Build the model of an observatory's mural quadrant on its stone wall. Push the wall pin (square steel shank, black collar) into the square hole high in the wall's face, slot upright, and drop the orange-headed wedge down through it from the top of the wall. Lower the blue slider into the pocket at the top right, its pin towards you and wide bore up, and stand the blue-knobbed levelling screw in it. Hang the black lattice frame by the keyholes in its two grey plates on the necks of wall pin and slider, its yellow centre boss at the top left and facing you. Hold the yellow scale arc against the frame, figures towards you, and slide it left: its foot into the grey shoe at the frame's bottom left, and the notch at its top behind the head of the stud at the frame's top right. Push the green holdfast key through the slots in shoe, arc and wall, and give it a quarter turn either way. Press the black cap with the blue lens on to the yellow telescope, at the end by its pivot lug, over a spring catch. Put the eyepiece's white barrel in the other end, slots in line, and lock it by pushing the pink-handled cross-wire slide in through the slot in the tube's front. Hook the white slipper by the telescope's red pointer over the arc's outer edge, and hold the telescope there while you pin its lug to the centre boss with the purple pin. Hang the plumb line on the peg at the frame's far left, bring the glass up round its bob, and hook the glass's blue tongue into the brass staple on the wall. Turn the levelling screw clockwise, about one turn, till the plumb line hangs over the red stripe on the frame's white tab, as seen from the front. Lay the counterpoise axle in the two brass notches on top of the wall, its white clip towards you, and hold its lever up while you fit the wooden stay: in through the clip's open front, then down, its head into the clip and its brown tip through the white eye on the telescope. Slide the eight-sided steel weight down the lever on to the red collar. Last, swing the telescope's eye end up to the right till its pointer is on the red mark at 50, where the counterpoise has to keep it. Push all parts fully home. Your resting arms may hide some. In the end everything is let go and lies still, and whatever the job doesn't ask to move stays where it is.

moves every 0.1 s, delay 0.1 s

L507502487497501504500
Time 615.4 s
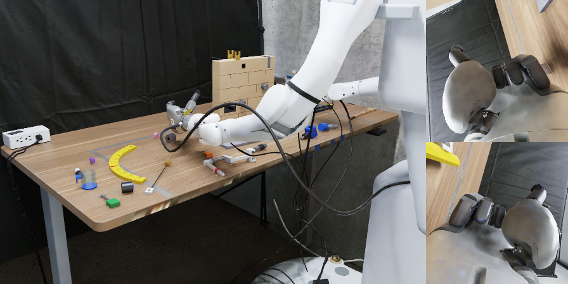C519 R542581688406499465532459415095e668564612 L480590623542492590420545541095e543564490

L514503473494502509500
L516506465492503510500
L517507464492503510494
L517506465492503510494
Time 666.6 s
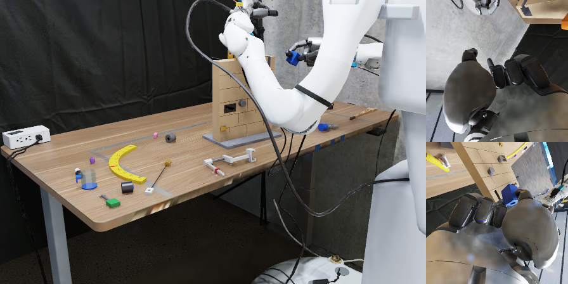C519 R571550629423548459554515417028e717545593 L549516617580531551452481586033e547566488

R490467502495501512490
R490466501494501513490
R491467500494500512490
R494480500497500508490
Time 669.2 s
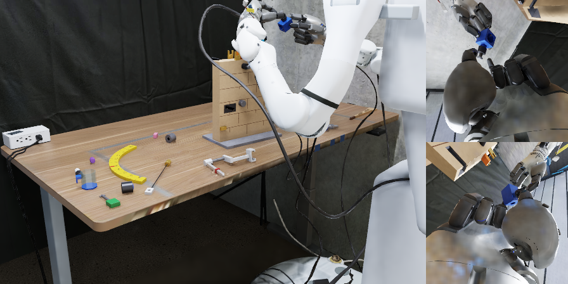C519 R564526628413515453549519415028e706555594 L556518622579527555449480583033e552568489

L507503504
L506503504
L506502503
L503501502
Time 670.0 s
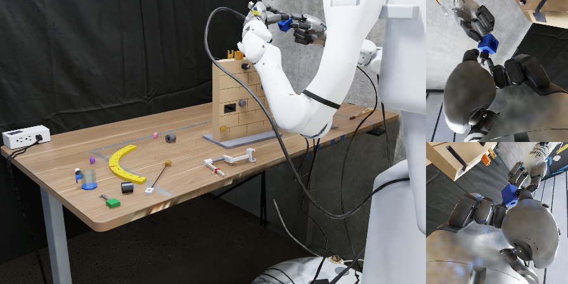C519 R564526628413515453549519415028e706555594 L559519624579527555448480583018e553569489

L501498500500500501482
L500499500500500501485
L501499500501500500485
L501499500501500500485
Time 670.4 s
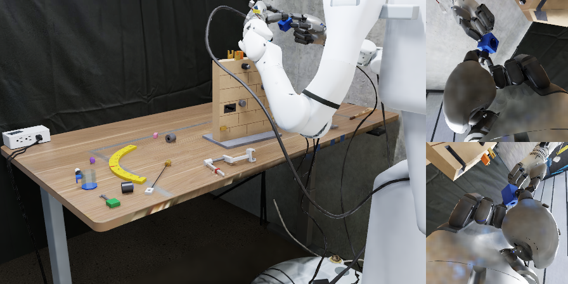C519 R564526628413515453549519415028e706555594 L560519624579527555448480583018e553569490

hold
hold
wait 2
R500501500500500500527
R500501500500500500527
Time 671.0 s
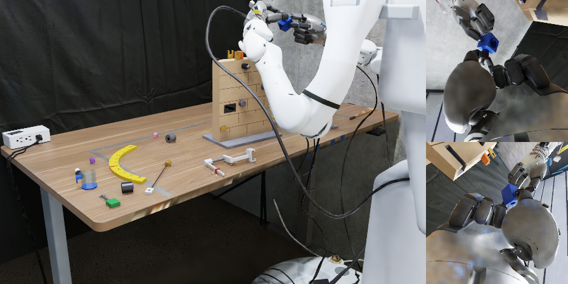C519 R564526628413515453549519415028e706555594 L560519624579527556448480583018e554569490

R500501500499500500520
R500498499
R500498498
hold
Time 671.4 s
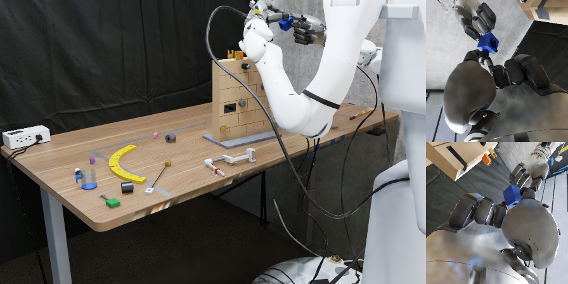C519 R564526629413515454549518415047e707555594 L560518624579527556448479583018e554569490

hold
R509498504
R516497508
R517499509
R510501505
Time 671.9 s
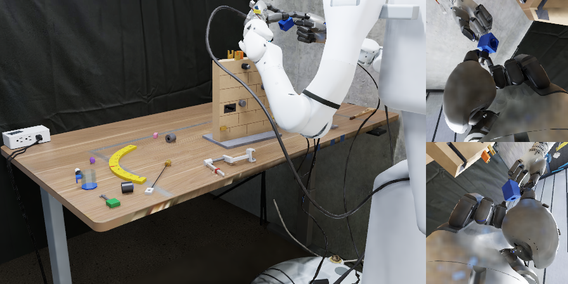C519 R569524631412514454548518414047e709553593 L560518624579527556448479583018e554569490

R508501504
R508500503
R508500504
R507501503
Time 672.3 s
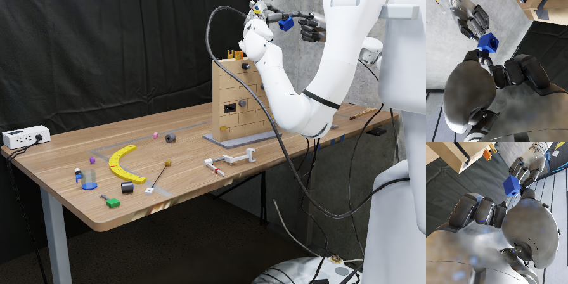C519 R572524633412514454548518414047e711552592 L560518624579527556448479583018e554569490

R507501503
R507501503
R507500503
R504501502
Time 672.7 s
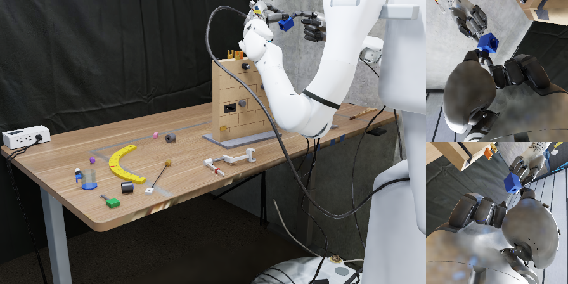C519 R575524634412514454548518414047e712551591 L560518624579527556448479583018e554569490

R502501500
hold
hold
hold
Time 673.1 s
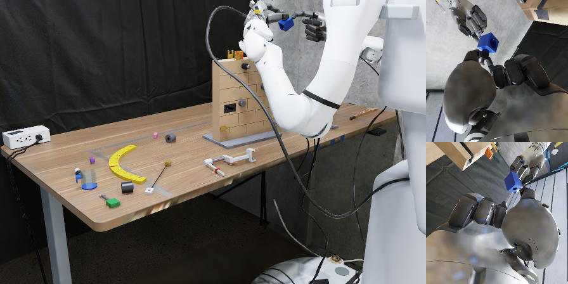C519 R575524635412514454548518414047e713550591 L560518624579527556448479583018e554569490

hold
hold
hold
R506514502503500495500 L500502502500501506490
R512527504506501490500 L501504503500501511490
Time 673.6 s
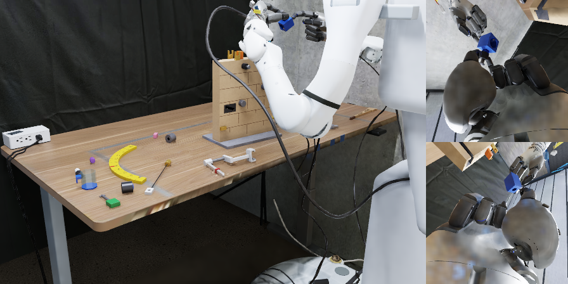C519 R576525634413517453549519415047e714549591 L560519624578528555449478583018e552569490

R515535507507502488500 L502504504500501513490
R510522504504501493500 L503502503500501508490
R510522505503501493500 L502503503500501508490
R513528505505500490500 L503505504500501511490
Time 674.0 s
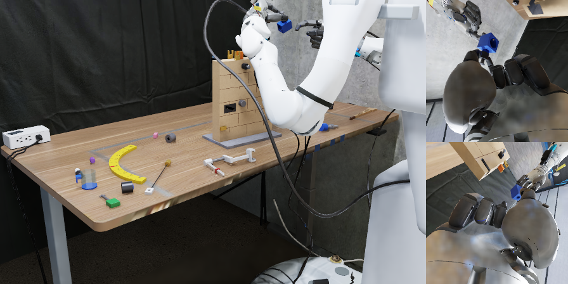C519 R580535635416531456550519416047e718545589 L560520625574539555453471583018e548567491

R517535508506501488500 L503505505500501513490
R511522506504501492500 L502503503500501509490
R511522505503501492500 L502503503500501509490
R513528506505501490500 L502505504500501511490
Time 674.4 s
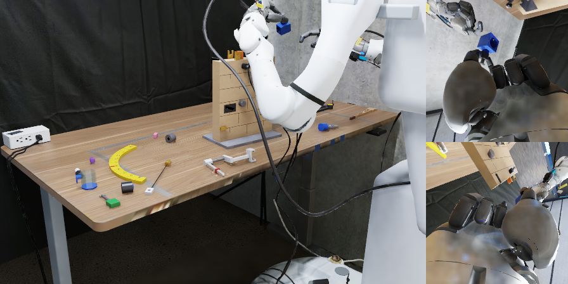C519 R586547638421547460553517417047e721541588 L560522627567550555458464583018e543565492

R516534508506502488500 L503505504500501513490
R511521506503501493500 L502503502500501508490
R511522506503501493500 L502503502500501508490
R513529507505501490500 L502505503501501511490
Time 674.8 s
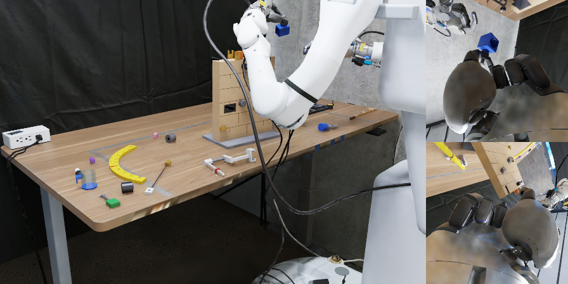C519 R591558640427558464554516417047e723538587 L561524628560558555464458584018e539563493

R516534508505501488500 L502505504501502513490
R511521506503501492500 L501503503500501508490
R510521506503501492500 L500503503500501509490
R512528506505501490500 L501505503501502512490
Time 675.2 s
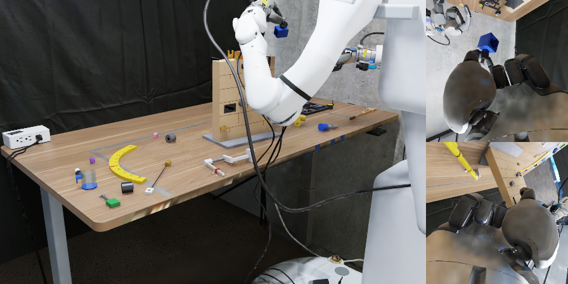C519 R595566642434568468555514417047e725536587 L561525629553565555470454584018e536561495

R514534507506501488500 L501505504501502513490
R514534507505501487500 L500506504501502513490
R514534507505501487500 L501506503501503514490
R513531507505501488500 L500506503501503513490
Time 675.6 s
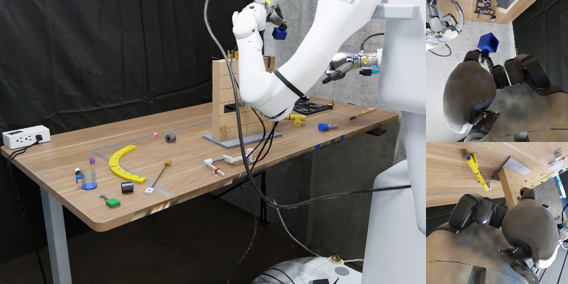C519 R600580645447581475556511418048e726534587 L561528631542572555482448583018e532558496

R512532506505502487500 L499506503501503514490
R512533506505502486500 L498507503501503515490
R509528503504501489500 L498505503501503512490
R508529503504501488500 L498506503501504513490
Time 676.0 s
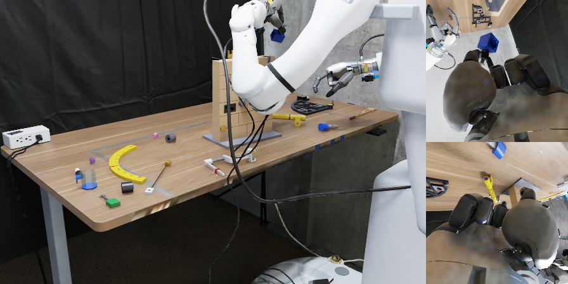C519 R605592647462591482556507417048e726532588 L560530632531578554495444583018e527554498

R509533504505502486500 L497507503502504515490
R507525502504501489500 L497504503502503512490
R507526501504501488500 L497505503502504512490
R508531503505502485500 L497507503502505515490
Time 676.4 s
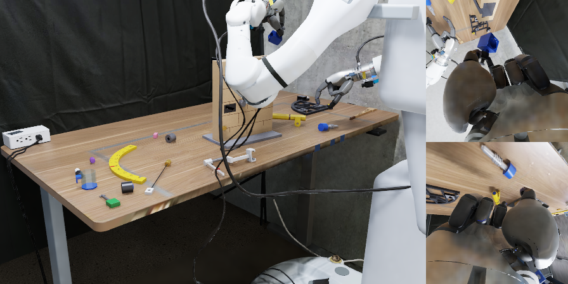C519 R609604650479597490554503416048e726532590 L559533633519581555510442581018e524550501

R505523501503502489500 L497505502501504511490
R499508498501500497500 L497504502501505512490
R498501499 L495508502502506516490
L494508503502506519490
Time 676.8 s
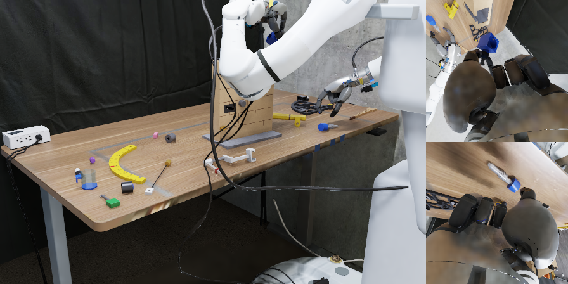C519 R610610649488599492554500416048e725532593 L558536633508582556527444578018e520546504

R500500502 L494508503502507519490
L495506502502507518490
L494507502501507518490
L495507502501507518490
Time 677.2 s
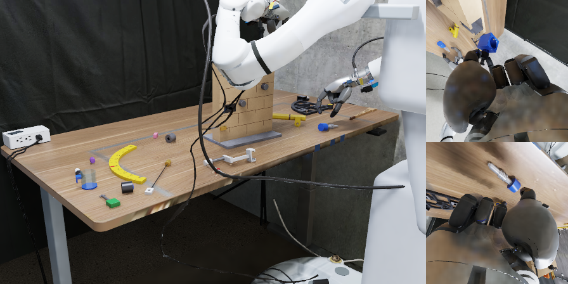C519 R610610650488599492554500416048e725532593 L556540634490580559550453573018e515540509

L495506503501507518490
L497506502501508518490
L497505502501508518490
L497505502500507518490
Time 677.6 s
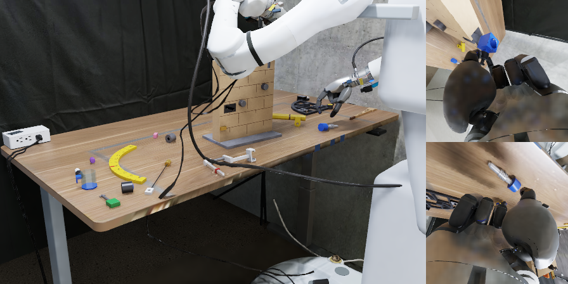C519 R610610650488599493554500416048e725532593 L554544634476576561568468566018e513534514

L498505502500507518490
L499502501500504511490
L500502501500504511490
L498505501499506515490e493480510
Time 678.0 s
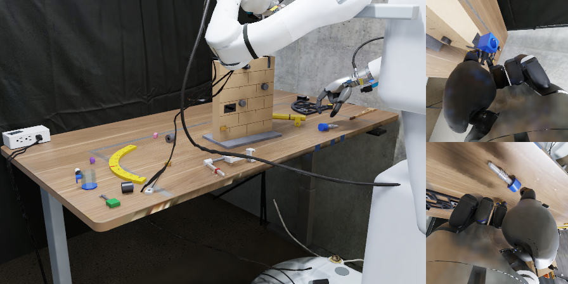C519 R610610650488599493554500416048e725532593 L553545635468571562575479562018e511530518

L500503501499505511490e493481506
L499502500499504512490
L497505500499505517490
L500502500500505512490
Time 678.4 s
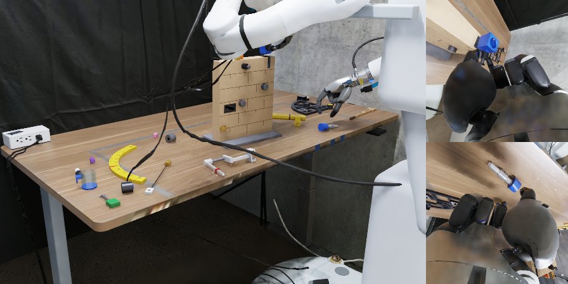C519 R610610650488599493554500416048e725532593 L552548635459566564582496557018e509525521

L501498501500502504490e497491502
Le497494498
hold
hold
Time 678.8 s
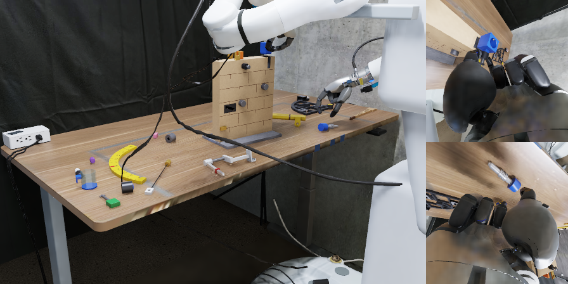C519 R610610650488599493554500416048e725532593 L553547635459564564583498555018e509522523

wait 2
L499503500
L499507500498500501490
L501507499
L502505500e497492497
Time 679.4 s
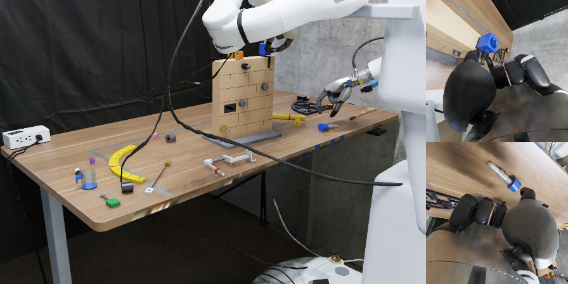C519 R610610650488599493554500416048e725532593 L552549635458565563583500555018e508521522

L500503500e496491495
L497504499
L499504500
L502505500
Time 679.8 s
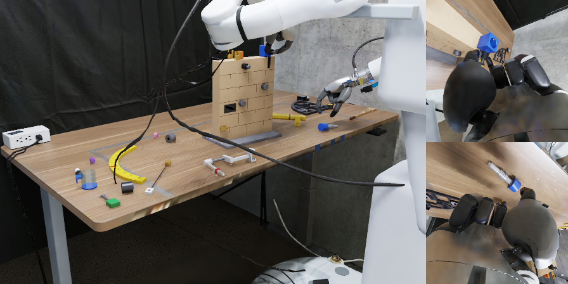C519 R610610650488599493554500416048e725532593 L552550635458565564583500555018e508520521

L501505499
L500506499e498497496
L500507500e498496496
L500507499
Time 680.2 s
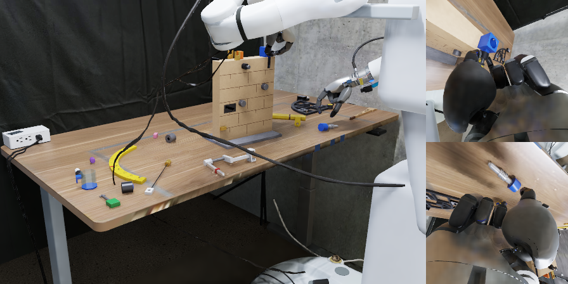C519 R610610650488599493554500416048e725532593 L553552635458565564583500555018e507520521

L500507499
L500507499
L500508499
L500507499
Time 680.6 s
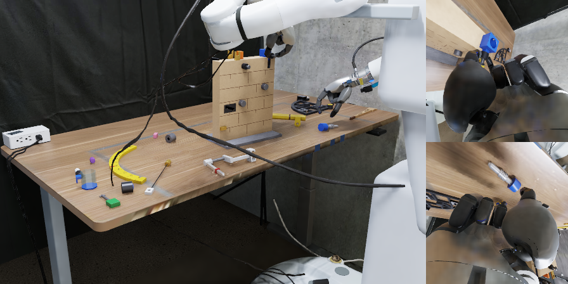C519 R610610650488599493554500416048e725532593 L553554635458565564583500555018e507520520

L500505499
L500503499
L500502499
L500502499
L500502499
L500502499
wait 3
L500507499
L500511499
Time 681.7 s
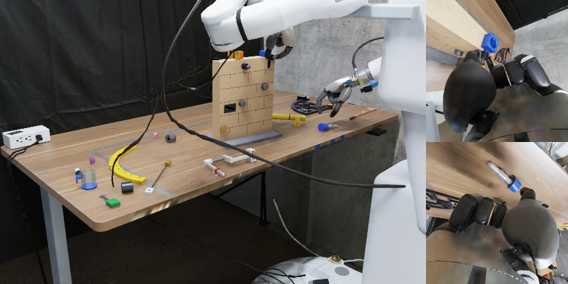C519 R610610650488599493554500416048e725532593 L553555635458564564583500555017e508521520

L500510499
L500508499
L500509499
L500509499
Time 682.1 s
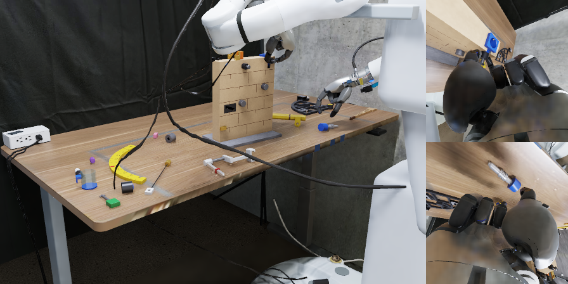C519 R610610650488599493554500416048e725532593 L553559635458564564583500555017e508522519

L500508499
L500508499
L500508499
L500505499
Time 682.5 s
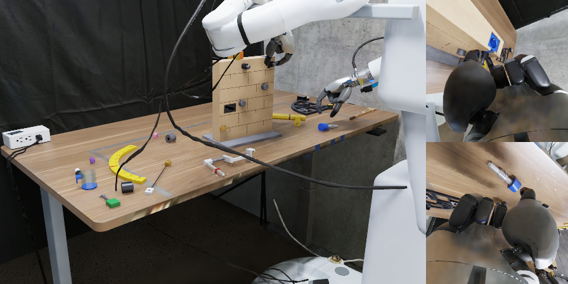C519 R610610650488599493554500416048e725532593 L553561635458565564583500555017e508524518

L500502499
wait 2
L499501500500500500525
L499501500500500500525
L500501500500499500517
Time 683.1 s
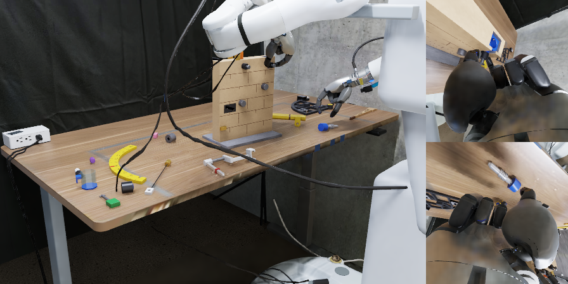C519 R610610650488599493554500416048e725532593 L552563635458565563583501555034e508524518

L501498502
L501497502
L501498501
L500498501
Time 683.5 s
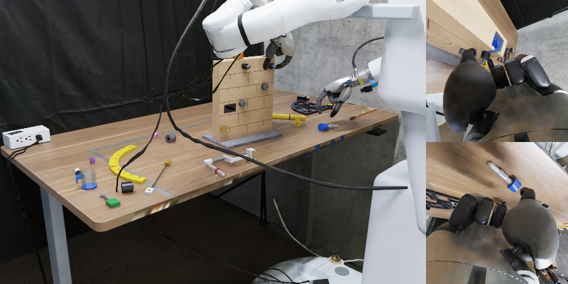C519 R610610650488599493554500416048e725532593 L553562635457565563583500556036e509524518

L500498501
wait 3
R497512499
R495521498500500499500
R495522496
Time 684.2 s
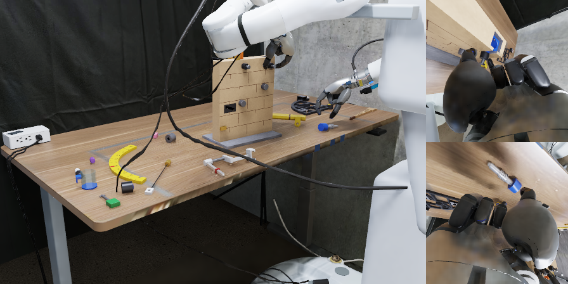C519 R609614650488599493553500415048e724533593 L552562635457565563583500556036e509524518

R495517497
R496515499500499499500
R497511500
R498508500
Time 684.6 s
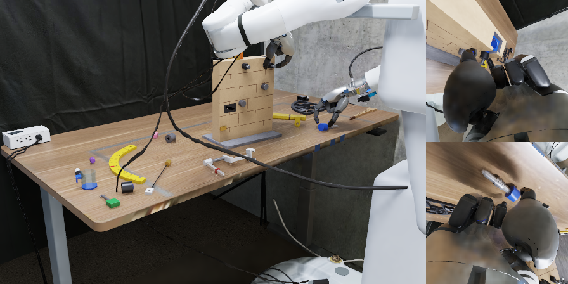C519 R608620649490599492554499416048e722536595 L552562635457565563583500556036e509524518

R499508500
R499508499
R498507499
R499505500
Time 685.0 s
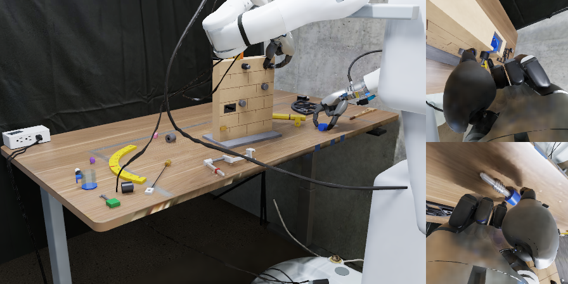C519 R607623648490599492554499416048e721537596 L552562635457565563583500556036e509524518

R499503500
hold
R498500500500500500481
R496499500500500500481
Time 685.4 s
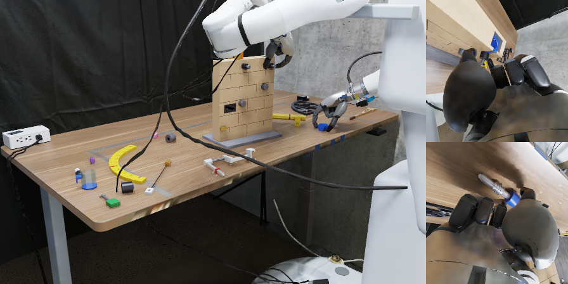C519 R607624648490599492554499416039e721537596 L552562635457565563583500556036e509524518

R497499499500500500465
R499500499500500500472
R500501499500500500476
R500501499500500500476
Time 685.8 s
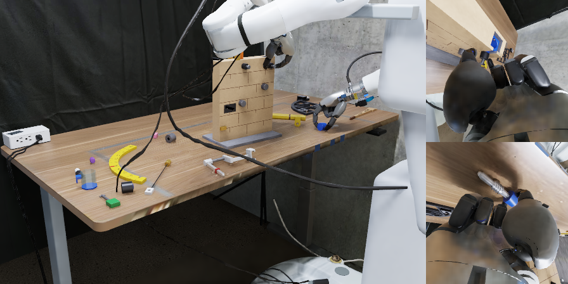C519 R606624648489599493554500416028e721537596 L552562635457565563583500556036e508524517

R500500500500500500476
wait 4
R500487500 L505490492
R500474500 L509481484
R498465502498500503490 L505479478501498498500
R497464504496500505490 L499482475502494495500
R499477504498500503490 L497491483501495497500
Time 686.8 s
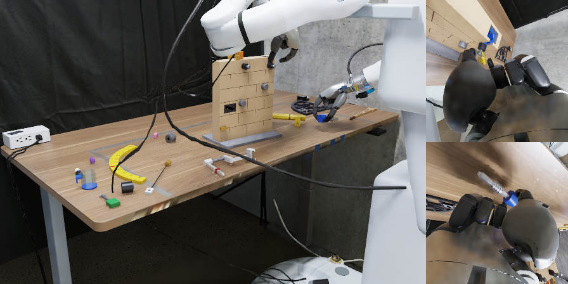C519 R605611649485598489554499416028e723535595 L556554627458566562581496559036e507523512

R496478505496500506490 L493501485501494496500
R493472504493500509490 L489505484502491492500
R493470509494501509490 L488508482502490492500
R491469509494501510490 L488509482502490492500
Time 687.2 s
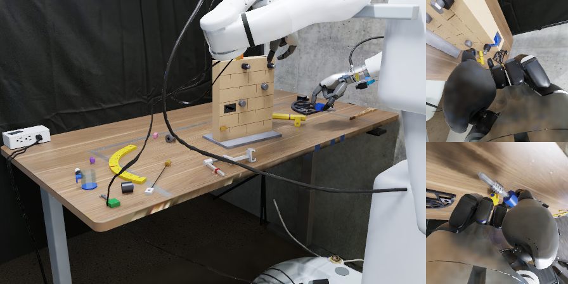C519 R602601650474595482554499416028e723534595 L552554622457568560573487567036e508524499

R489467507493500511490 L488509481502490491500
R490470507494500510490 L488510482501491492500
R489470505494500510490 L488512482501491492500
R487468502493500511490 L487512482502490491500
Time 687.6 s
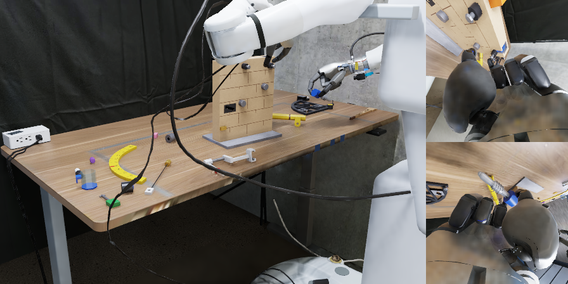C519 R598589652460588473554498416028e722536595 L548556616458570557562476575036e510523485

R487469502494500510490 L486512482501490492500
R486470502494500510490 L486514481501490492500
R484468501493500511490 L485514481502490491500
R485471500494500510490 L486515482501491492500
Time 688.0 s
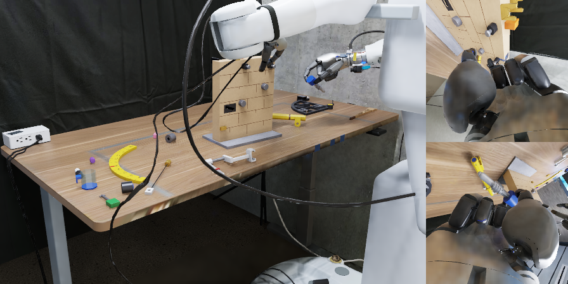C519 R592576652447577465554498416028e720539595 L542559610459573554546466582036e514518472

R484473499493500510490 L484517481500490492500e512483476
R482471498492499511490 L483517481501489491500e513481478
R484475498494499510490 L485517482501491492500
R482476498494499510490 L484520481500491492500
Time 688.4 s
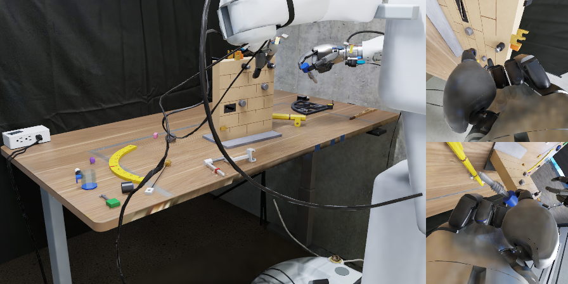C519 R586565652437565458554498416028e717542597 L535564604460576551531459586036e519512462

R478474497492499511490 L480521481501488491500
R480477497493499510490 L482521483500489492500e519517481
R478478496494500511490 L482523481500490491500e524533478
R475477495493500512490 L478520482502488490500
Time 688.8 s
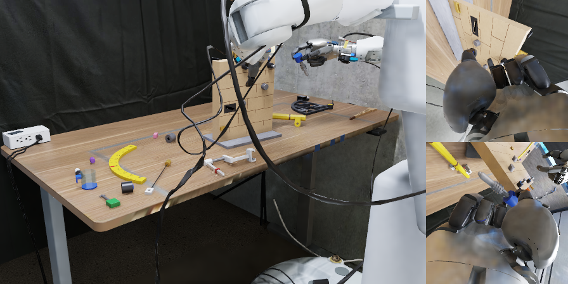C519 R576555651427548451555497416028e711548598 L527571597462580546511454588036e527517455

R477479494493499511490 L478516485502489492500
R476479494494499511490 L480517486502490492500e525530486
R473478493493500512490 L477517486502489492500e527531487
R474479493494500511490 L477516487502489492500
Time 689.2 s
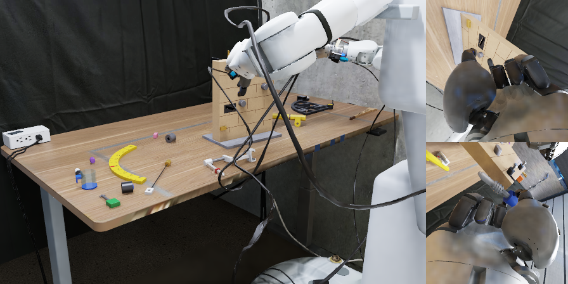C519 R568548649422533447556498417028e705554599 L519576592464583544495452587036e535526450

R473480492494499511490 L477515487502489493500
R471479491493499512490 L476516486502489492500
R473480490493499511490 L478516487502490493500
R472479490494500511490 L477515487502489493505
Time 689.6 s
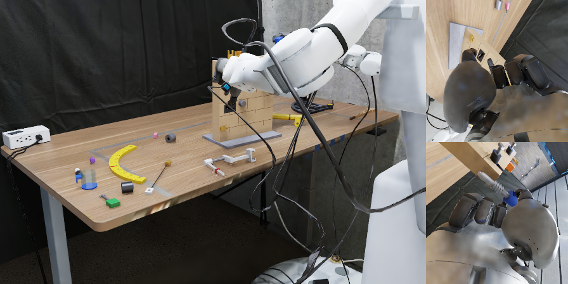C519 R556539645418514444556499417028e693562599 L509582587467585541475450583037e542533447

R470479490494500512490 L477515487502489492505
R471480489494499512490 L479516487502490492500
R483488492496499507490 L476516486502488492500
R494496495 L473517484502486491500
